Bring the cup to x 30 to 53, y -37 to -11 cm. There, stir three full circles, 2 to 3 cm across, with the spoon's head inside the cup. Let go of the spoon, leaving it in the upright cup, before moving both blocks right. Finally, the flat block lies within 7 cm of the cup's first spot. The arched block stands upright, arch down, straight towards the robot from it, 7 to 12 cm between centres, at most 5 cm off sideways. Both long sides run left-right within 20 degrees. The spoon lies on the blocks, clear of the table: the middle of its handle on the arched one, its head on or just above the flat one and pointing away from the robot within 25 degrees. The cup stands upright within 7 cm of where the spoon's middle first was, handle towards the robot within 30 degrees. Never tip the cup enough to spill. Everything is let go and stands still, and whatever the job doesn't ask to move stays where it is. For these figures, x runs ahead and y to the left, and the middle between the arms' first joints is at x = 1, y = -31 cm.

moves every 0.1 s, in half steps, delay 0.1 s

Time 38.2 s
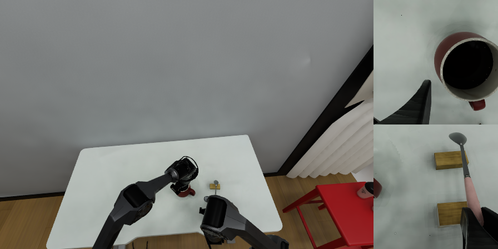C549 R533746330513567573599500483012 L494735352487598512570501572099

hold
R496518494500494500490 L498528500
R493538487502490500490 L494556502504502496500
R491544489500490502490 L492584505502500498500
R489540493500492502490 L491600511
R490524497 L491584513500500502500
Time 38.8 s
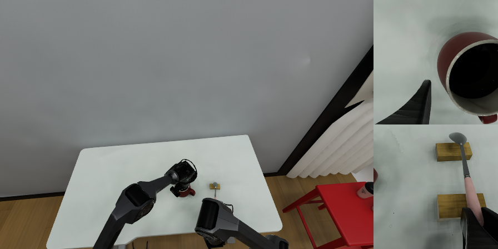C549 R533752329511567574599499487012 L493743352488599511569501573099

R494516500 L491562511
R498508498 L497532512
R498504498 L499516508
R498502498 L500506506
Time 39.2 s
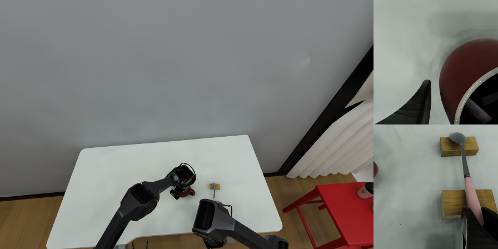C549 R532754329510567574599499487012 L492753352487599510568502573099

R496502498 L502502506
R496502498500498502525 L502502506
R498502498500498502525 L502502506
R498502498500498500518 L500502506502502500486
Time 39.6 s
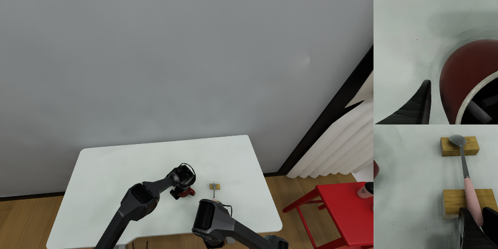C549 R532754329509566574599500488025 L491754352486599510568502573099

L500502504502502500486
R502502496 L500502502500500500485
L498502500500500500487
L498502500500500500487
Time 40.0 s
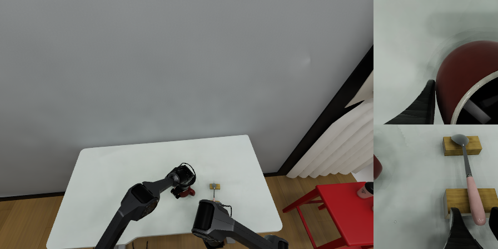C549 R531754329508566574599500489035 L492754353487599511569501573091

L498502500500500500487
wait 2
R499482482 L496478504500504500490
R497464462 L491454509502508500490
R498434452 L464448527502518500490
R502414450 L438442545502526500490
